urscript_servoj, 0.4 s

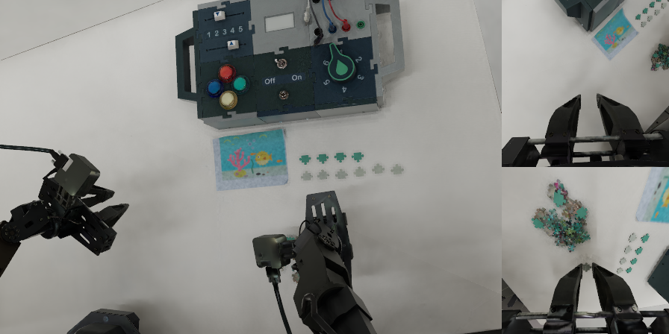R joints 41 16 43 -13 28 -46, 239 -108 41, 11 -2 -99, 98 17 10, 16. L joints 4 -11 51 -23 37 57, 282 265 137, 24 -22 -94, -61 -79 3, 30. Camera 292 -200 859, 7 29 -95, 2 -96 -29
servoj([0.7174, 0.2758, 0.7544, -0.2352, 0.4944, -0.8068]) # right
rq_move(195) # right
servoj([0.0667, -0.1910, 0.8955, -0.4042, 0.6542, 1.0018]) # left
rq_move(144) # left

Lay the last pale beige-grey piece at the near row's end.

servoj([0.4716, 0.2993, 0.7174, -0.1492, 0.4974, -1.0908]) # right
rq_move(218) # right
rq_move(143) # left
